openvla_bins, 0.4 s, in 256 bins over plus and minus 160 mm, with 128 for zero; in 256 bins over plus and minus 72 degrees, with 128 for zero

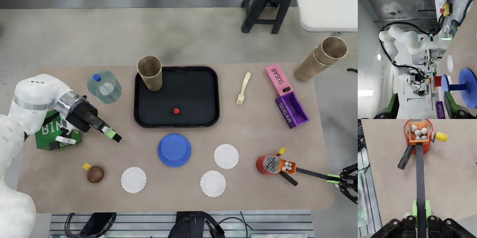R 518 203 744, -53 5 85, 28 -93 22, 14. L -202 62 722, 81 56 -15, 0 25 97, 75. Camera 875, -1 -25 -97

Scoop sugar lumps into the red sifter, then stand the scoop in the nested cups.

122 121 104 121 151 122 0 128 128 128 128 128 128 219
